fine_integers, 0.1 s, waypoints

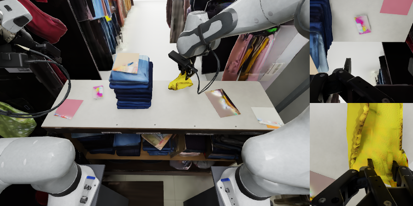R 541 -162 147, -1 0 -100, 80 61 -1, 29. L 348 416 394, 47 2 -88, -1 100 2, 88. Camera -106 2 705, 63 2 -78, 1 -100 -1
54095,-16227,14723,-13899,-28084,48,2872,34773,41648,39354,-57,26471,272,8759

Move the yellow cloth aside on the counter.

55065,-14212,10723,-13327,-28446,-7,36,34772,41648,39353,-57,26471,272,8760
